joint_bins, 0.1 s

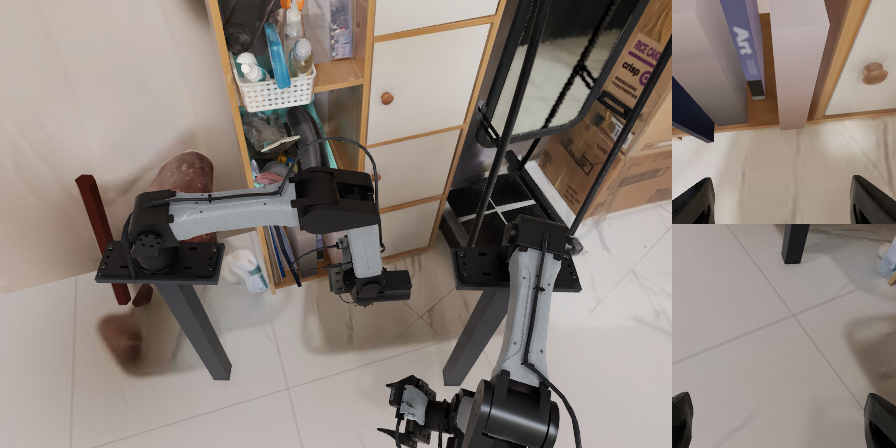R joints 163 187 66 31 59 82, -152 -111 190, 26 82 -51, 97 -22 13, 86. L joints -82 178 96 -14 -49 -97, 178 -23 216, 74 18 -65, 23 -97 -1, 67. Camera -440 -9 1206, 61 1 -80, 2 -100 0

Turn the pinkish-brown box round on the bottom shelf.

129 128 129 125 128 129 222 133 133 134 130 129 132 173
